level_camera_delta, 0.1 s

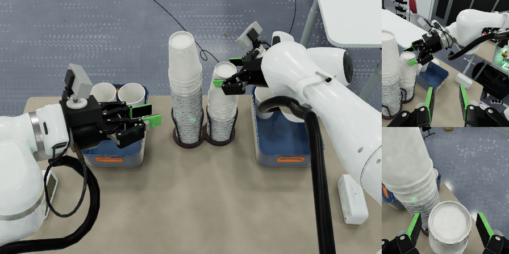R 76 761 679, -72 51 46, 54 1 84, 87. L -91 603 426, 87 26 41, 48 -33 -81, 44. Camera 1058, -1 83 55, 100 2 0

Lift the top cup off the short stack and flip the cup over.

R497506502501500501481 L500500500500500500501
